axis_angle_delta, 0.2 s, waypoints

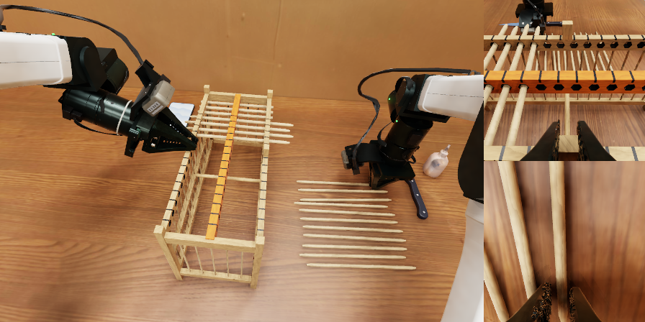R 425 -324 14, -1 0 -100, 100 2 -1, 14. L 351 80 187, -4 -91 -41, -100 4 0, 12. Camera 23 -31 523, 66 3 -75, 7 -100 2

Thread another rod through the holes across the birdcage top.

right position: 0.1 -0.1 0.0; rotation: -0.19 0.98 -0.10 0.4; gripper: 1.4
left position: 0.1 0.1 -0.6; rotation: 0.53 0.80 -0.28 1.2; gripper: 0.0
